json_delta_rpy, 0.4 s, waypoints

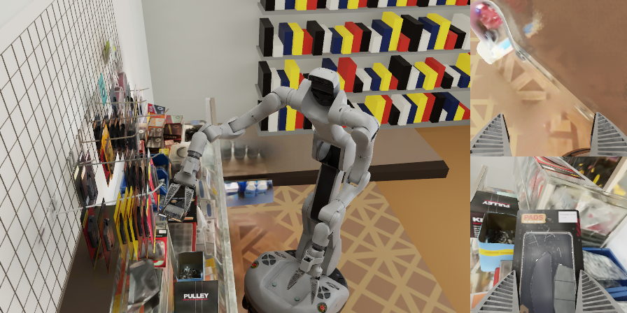R 693 -285 232, 78 28 -56, 49 -82 28, 81. L 437 241 -181, 49 3 -87, 3 -100 -2, 119. Base. Camera 1577 796 1446, -63 -53 -56, -64 77 0

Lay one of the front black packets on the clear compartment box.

{"right": {"position": {"x": -10.0, "y": 12.3, "z": -71.9}, "rotation": {"roll": -3.8, "pitch": 25.2, "yaw": 6.1}, "grip": 0.62}, "left": {"position": {"x": 0.0, "y": 0.0, "z": 0.1}}}
